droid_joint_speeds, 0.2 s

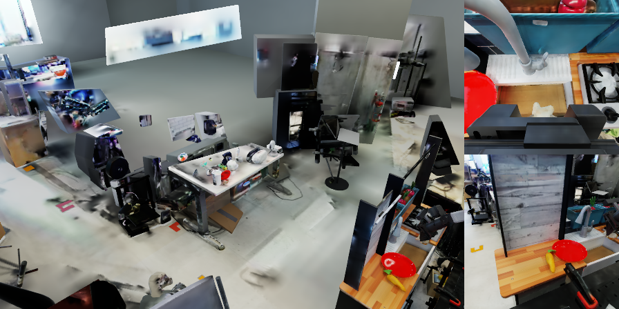R joints -29 139 89 -10 -13 -23, 459 -225 194, 54 -4 -84, -4 -100 2, 29. Camera 295 1574 1551, 62 -62 -49, -71 -71 0

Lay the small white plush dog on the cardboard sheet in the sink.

[-0.10, 0.68, 0.51, 0.17, -0.03, -0.07, 0.71]
